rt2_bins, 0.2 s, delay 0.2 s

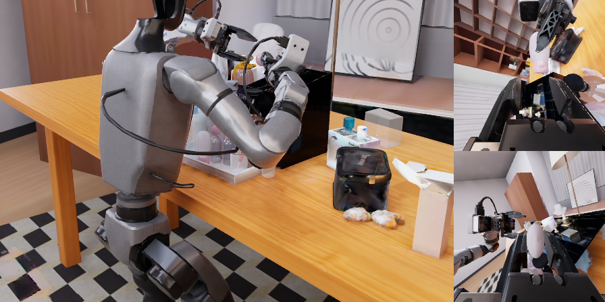R 289 -46 294, 44 87 23, 85 -33 -42, 26. L 287 26 304, 49 -84 -24, -50 -4 -87, 45. Camera -593 -972 530, 59 73 -35, 78 -63 1

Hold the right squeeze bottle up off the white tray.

0 130 128 130 132 128 126 215 128 128 128 128 128 127 115
